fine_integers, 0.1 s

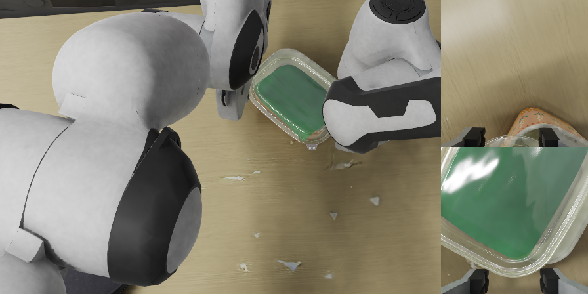R 527 -256 79, 0 0 -100, 93 -37 0, 44. L 597 -87 81, -6 -14 -99, 93 -36 0, 44. Camera 85 11 962, 41 -4 -91, -10 -100 0
52736,-25578,7894,-25921,-17663,-5,4413,59712,-8667,8072,25179,17265,-1897,4386

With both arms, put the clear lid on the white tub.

54929,-26033,7720,-25914,-17645,-22,4522,61559,-9626,7902,25219,17265,-1929,4506
